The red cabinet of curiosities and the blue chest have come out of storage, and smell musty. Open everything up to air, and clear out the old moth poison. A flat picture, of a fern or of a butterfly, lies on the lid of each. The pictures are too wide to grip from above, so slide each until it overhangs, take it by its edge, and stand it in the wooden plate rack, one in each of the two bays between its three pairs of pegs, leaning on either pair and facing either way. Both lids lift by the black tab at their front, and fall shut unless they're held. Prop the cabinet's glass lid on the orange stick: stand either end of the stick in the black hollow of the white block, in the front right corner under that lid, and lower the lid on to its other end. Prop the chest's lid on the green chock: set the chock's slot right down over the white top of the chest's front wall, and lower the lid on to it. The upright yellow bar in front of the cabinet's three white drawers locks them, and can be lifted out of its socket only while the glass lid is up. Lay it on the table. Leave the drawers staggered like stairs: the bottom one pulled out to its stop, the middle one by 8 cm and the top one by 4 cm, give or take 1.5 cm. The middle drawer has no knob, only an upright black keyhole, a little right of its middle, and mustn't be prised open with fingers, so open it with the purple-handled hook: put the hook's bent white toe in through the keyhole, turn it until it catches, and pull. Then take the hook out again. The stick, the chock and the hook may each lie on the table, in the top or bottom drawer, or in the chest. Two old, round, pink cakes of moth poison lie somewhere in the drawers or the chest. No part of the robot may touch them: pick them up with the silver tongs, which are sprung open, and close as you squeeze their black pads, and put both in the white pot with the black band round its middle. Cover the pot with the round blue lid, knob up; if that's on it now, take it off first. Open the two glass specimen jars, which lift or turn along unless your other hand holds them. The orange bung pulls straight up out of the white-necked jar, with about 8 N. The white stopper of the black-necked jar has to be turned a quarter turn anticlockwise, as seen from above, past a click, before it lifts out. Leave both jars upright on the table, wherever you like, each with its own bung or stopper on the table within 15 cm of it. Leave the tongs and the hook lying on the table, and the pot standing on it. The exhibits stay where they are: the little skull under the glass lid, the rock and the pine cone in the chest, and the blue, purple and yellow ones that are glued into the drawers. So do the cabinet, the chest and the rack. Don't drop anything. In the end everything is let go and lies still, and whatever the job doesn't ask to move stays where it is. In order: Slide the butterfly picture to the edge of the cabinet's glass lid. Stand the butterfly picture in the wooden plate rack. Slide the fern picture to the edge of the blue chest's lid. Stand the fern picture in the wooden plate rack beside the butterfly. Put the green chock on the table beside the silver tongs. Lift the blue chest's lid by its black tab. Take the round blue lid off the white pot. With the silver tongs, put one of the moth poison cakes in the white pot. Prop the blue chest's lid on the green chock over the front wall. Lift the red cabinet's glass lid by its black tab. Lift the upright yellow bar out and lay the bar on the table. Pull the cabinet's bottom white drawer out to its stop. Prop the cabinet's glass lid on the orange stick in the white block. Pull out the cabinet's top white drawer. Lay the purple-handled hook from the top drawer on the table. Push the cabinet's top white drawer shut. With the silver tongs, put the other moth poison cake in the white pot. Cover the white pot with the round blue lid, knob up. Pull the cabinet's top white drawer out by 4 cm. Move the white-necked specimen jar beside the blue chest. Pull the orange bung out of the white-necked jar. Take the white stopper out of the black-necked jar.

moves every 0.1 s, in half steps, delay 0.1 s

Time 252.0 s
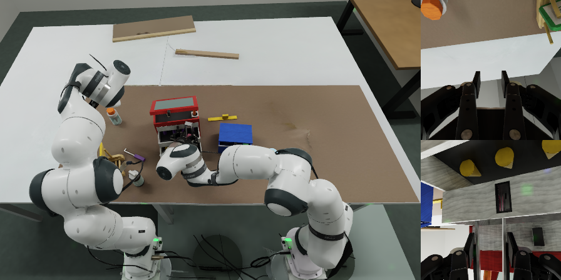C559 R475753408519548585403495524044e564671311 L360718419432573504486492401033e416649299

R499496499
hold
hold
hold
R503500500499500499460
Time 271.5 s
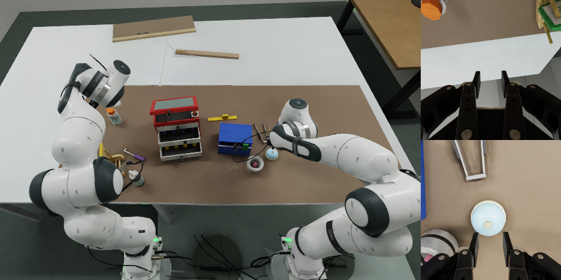C559 R587765393500600500600500505034e616648288 L360718418432573504486492401033e416649298

hold
R497516500
R493532502
R490546502
R492556503
R493558499
R496554496
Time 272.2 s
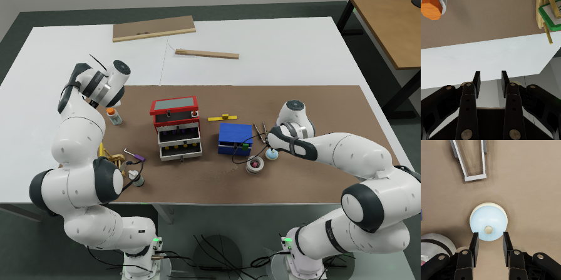C559 R587772393501600499600499505034e614648292 L360718418432573504486492401033e416649298

R496538496
R494522497
R494510497
R493506496503500506500
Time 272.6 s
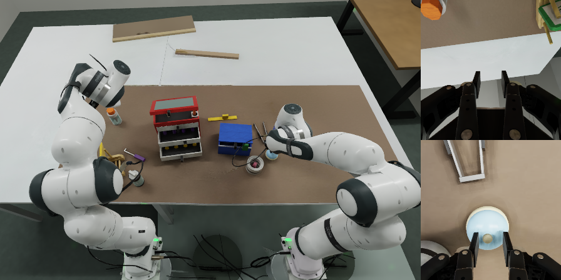C559 R587775393502600499600498505034e613649294 L360718418432573504486492401033e416649298

R493504496503500506500
R493504496503500506500
R493504496
R494504495
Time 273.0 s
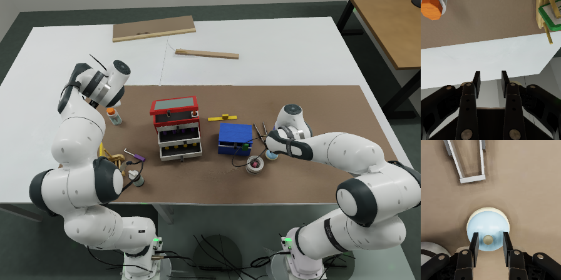C559 R587775393501600500600499505034e613649294 L360718418432573504486492401033e416649298

R497500494
R498498496
R500496497
R500496497
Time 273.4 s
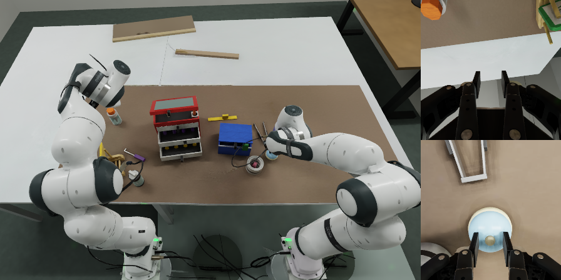C559 R586776393500600500600500505034e613649294 L360718418432573504486492401033e416649298

R500496497
R501496499
hold
hold
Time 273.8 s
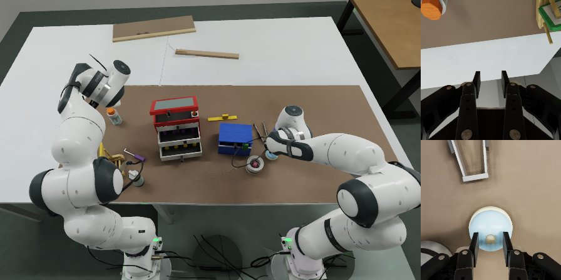C559 R586775392499600500600501505034e613648293 L360718418432573504486492401033e416649298

hold
R500500500500500500466
R501500501500500500466
R501500501500500500468
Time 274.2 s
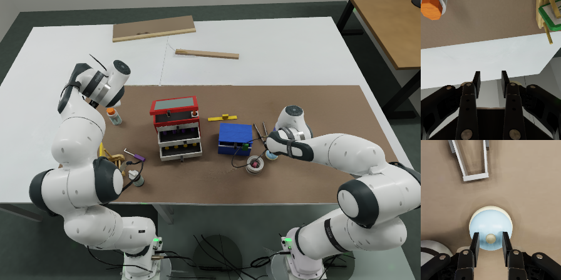C559 R586775392499600500600501505015e614648293 L360718418432573504486492401033e416649298

R501502499500500500485
R503502500499500499487
R501502501499500499487
R501502501499500499487
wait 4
R503482497
R504462496
R494436489499492501490
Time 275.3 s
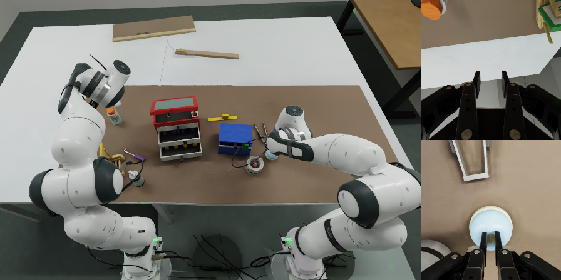C559 R586775392499600500600501505013e614648292 L360718418432573504486492401033e416649298

R484414485499484507490
R462400471502466513490
R445394456502454518490
R432402444505452510490
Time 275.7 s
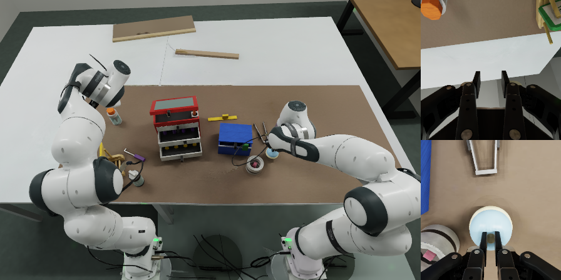C559 R582762389494600499597506522013e618648285 L360718418432573504486492401033e416649298

R426412439508454500490
R417432433507450495490
R417450431505446491490
R419468435502446489490
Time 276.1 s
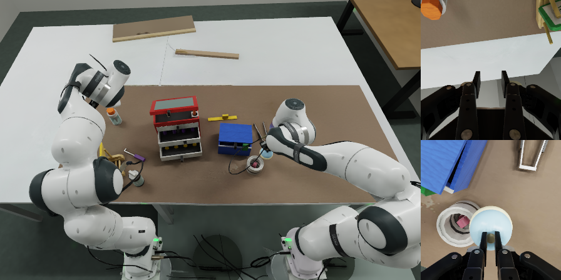C559 R570753381494600500590506543013e621648278 L360718418432573504486492401033e416649298

R418478442504450487490
R447486463502466489490
R475488483502480491490
R497488500503490494490
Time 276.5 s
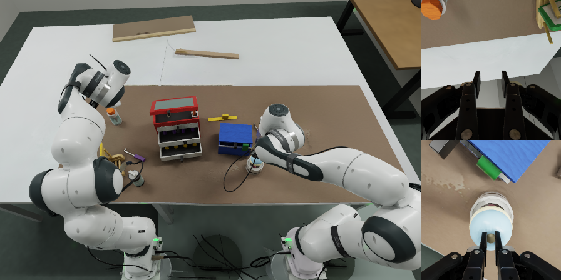C559 R559752373497600499580503560013e621649276 L360718418432573504486492401033e416649298

R507488507503496494490
R507486507503498494490
R507486507503498494490
R505488507
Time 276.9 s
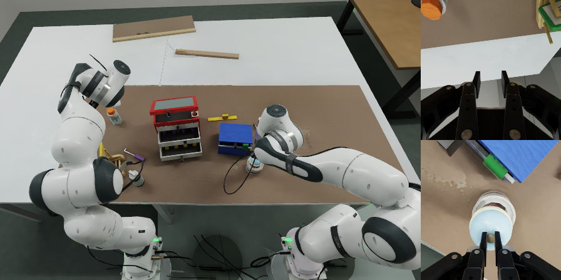C559 R559751373499600499579501561013e621649276 L360718418432573504486492401033e416649298

R502492504
hold
hold
hold
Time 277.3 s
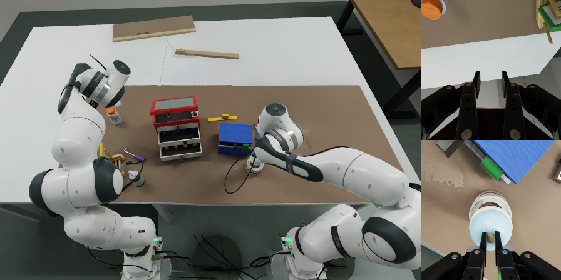C559 R560750374500600500578500562013e621649276 L360718418432573504486492401033e416649298

hold
R499516501
R497532503501502501490
R499546504
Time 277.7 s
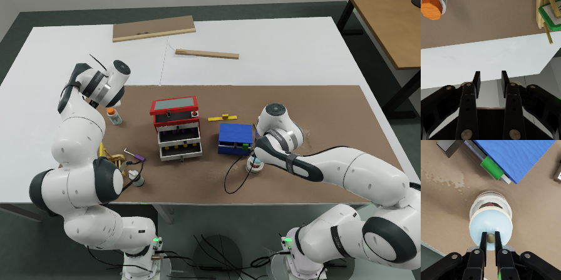C559 R560751373500600500579500562013e621649276 L360718418432573504486492401033e416649298

R499556504
R497556506
R496550507
R496544507
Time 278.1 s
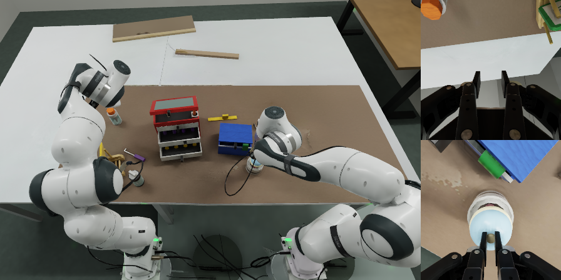C559 R560756373501600499579500562013e620648278 L360718418432573504486492401033e416649298

R497540506
R499532504
R499524504
R497518506
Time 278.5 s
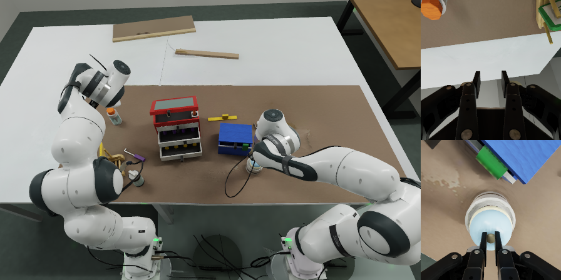C559 R560760373501600499579500561013e619648279 L360718418432573504486492401033e416649298

R496516507
R496514507
R499514504
R500510503
